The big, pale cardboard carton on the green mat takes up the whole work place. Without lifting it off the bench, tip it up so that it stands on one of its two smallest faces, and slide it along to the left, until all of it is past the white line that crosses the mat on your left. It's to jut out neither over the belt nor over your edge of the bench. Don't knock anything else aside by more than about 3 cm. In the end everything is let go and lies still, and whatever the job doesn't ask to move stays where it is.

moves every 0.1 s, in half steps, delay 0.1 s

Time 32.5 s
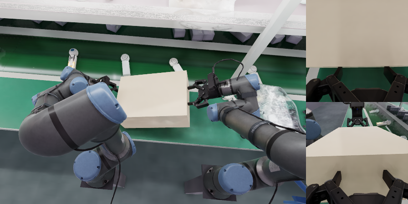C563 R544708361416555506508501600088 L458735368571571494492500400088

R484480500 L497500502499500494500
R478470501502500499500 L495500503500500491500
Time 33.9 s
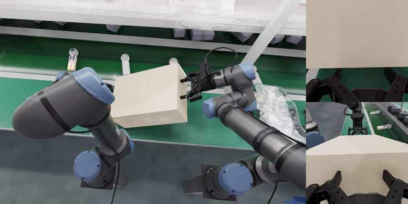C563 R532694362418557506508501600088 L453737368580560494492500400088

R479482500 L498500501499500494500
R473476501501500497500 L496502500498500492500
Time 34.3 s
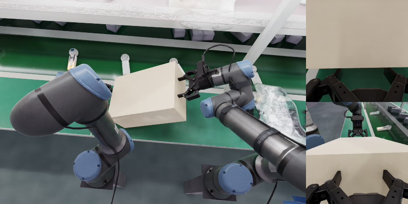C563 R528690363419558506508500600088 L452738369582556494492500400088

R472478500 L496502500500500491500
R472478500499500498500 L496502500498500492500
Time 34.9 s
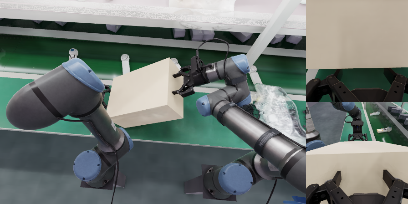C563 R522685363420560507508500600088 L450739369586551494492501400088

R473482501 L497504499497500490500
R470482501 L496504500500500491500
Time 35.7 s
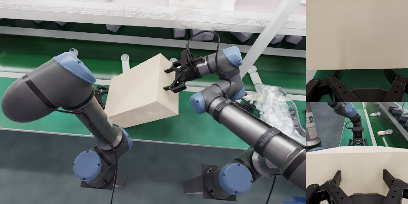C563 R512678364421561506508500600088 L448741369590542493492501400088

R470486501 L497504499498500492500
R469486502499500498500 L497504499500500491500
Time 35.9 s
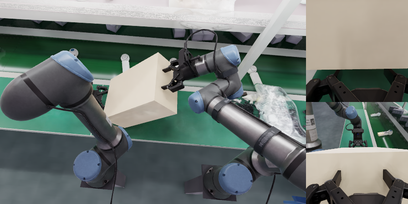C563 R509676364421561506508500600088 L447742369591540493492500400088

R470488501 L497504499498500492500
R473490501 L497504499498500492500
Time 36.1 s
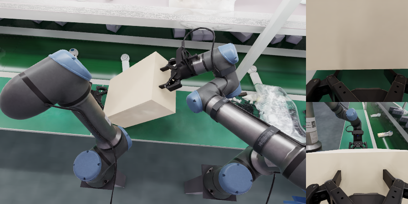C563 R507675364421561506508500600088 L446742369592538493493500400088

R475492500499500498500 L497502499499500494500
R478492501 L498502501499500494500
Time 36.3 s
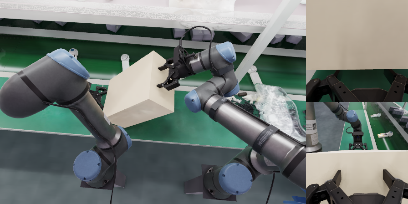C563 R505674365421561506508500600088 L446743369593536493493500400088

R479494500500500496500 L500502500499500494500
R482496501 L500502500499500494500
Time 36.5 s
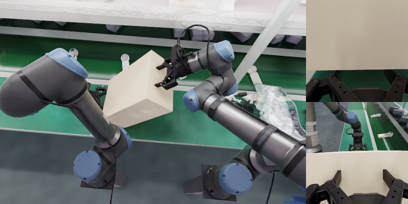C563 R503673365422562506508500600088 L446743369594535493493500400088

R482496501
R484498500 L500500500500502496500
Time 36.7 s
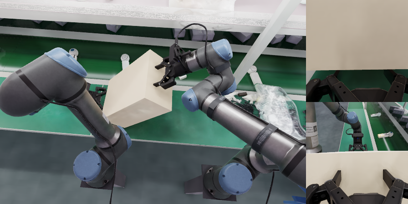C563 R502672365422563506508500600088 L445744369594533493493500400088

R486498499 L500500500
R486498499 L501500497499500494500
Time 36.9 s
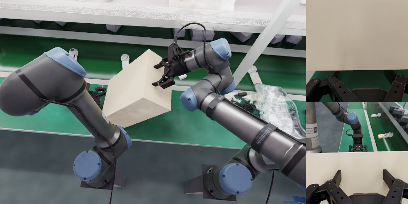C563 R500672365422563506508500600088 L445744369594533493492500400088

R488498500 L501500497
R488500500
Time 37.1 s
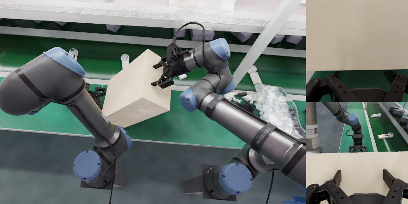C563 R499671365422563506508500600088 L445744369595531493493500400088

R491500500
R491500500 L502500499498502497500
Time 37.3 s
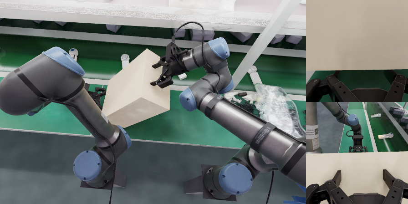C563 R499671365422563506508500600088 L445744369595531493493500400088

R491500500
R490502499
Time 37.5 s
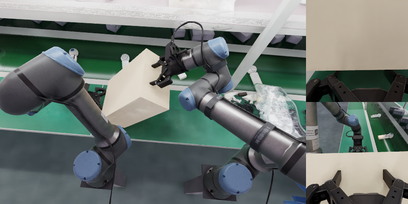C563 R498671365422563506508500600088 L445744369595530492492500400088

R493502499 L502498499
R493502499 L502498499501500497500
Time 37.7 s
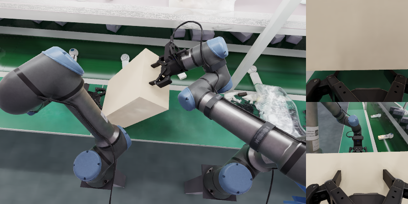C563 R497670365422563506508500600088 L445745369595530492492500400088

R493502499
R493500499498500497500 L502500499
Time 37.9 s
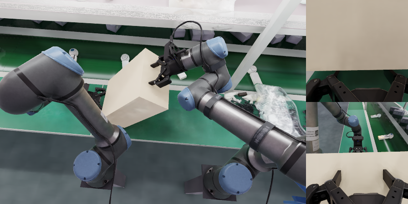C563 R497670365422563506508500600088 L444745369595530493492501400088

R493502499
R493502499
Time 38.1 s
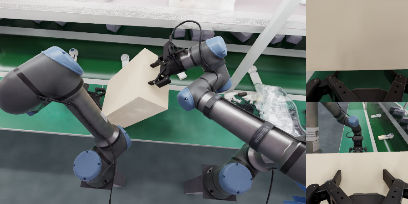C563 R496670365423564506508500600088 L444745369595529493492500400088

R493502499 L502498499498500497500
R493502499
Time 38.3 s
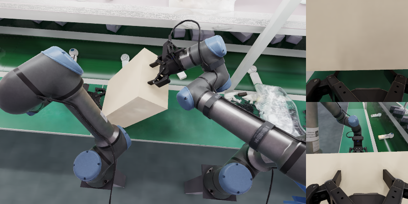C563 R496670365423564506508500600088 L444745369595529493492500400088

R493502499
R495502499 L502498499
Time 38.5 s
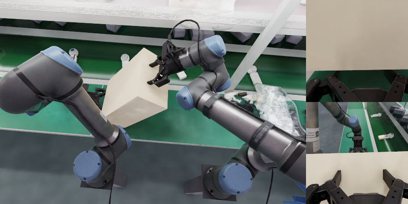C563 R496670365423564506508500600088 L444745369596528493492500400088

R496502500
R497504499
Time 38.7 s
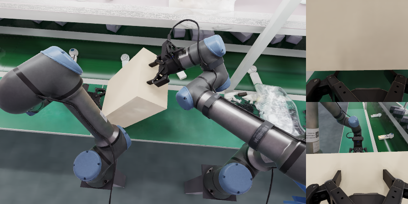C563 R495669365423564506508500600088 L444745369596528493492500400088

R497504499
R499504498
R499504498
R499504498
R499504498
R499504498
R499504498
R499504498
R499504498
R499504498
R499504498
R499504498
R496504498 L497504499
R495504499 L493510499
R490502499 L484518500
R488502500 L477520504
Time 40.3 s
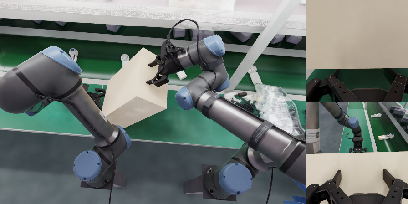C563 R494669365423563506508500600088 L443747369596528492492500400088

R491504500 L483514503
R487502501 L481504499
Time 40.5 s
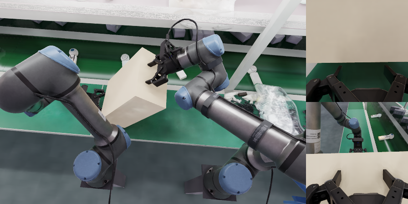C563 R493669365423563506508500600088 L441748369596528492492500400088

R479500500 L475498493
R473498501 L466496492
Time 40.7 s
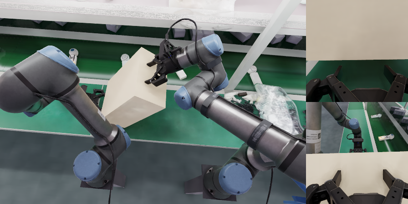C563 R492668366423563506508500600088 L440748369596528492492500400088

R473500501500500496500 L467496491
R475500500 L468496493
